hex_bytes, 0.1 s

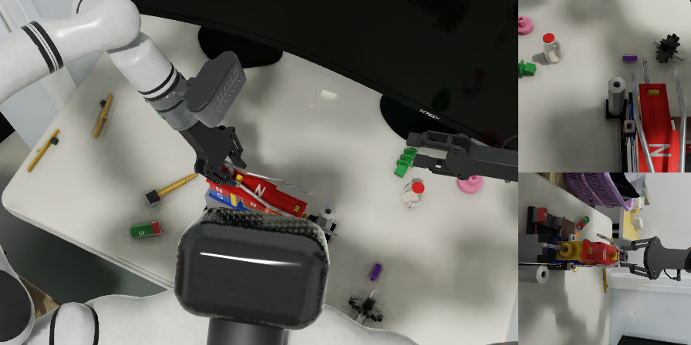R 232 699 361, -84 38 38, -37 -92 10, 52. L -42 794 374, 44 87 -22, -45 0 -89, 28. Camera 981, 0 91 42, 100 0 0

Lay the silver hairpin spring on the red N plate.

8008008008008008002AC7F4800818800800800FFF
